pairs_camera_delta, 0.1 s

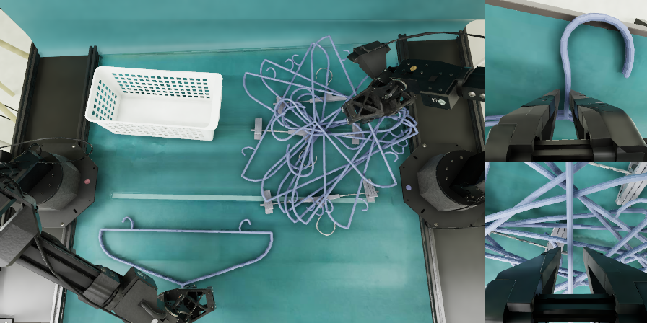R 304 -111 785, 4 22 98, 95 -31 3, 17. L -132 312 724, 0 25 97, -98 21 -5, 4. Camera 799, -1 -26 -97

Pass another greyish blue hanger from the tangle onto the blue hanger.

R: position x=+0 y=+1 z=+0 rotation rx=+0.1 ry=+0.0 rz=-0.5 grip=-17 | L: position x=-1 y=+0 z=+0 grip=+13
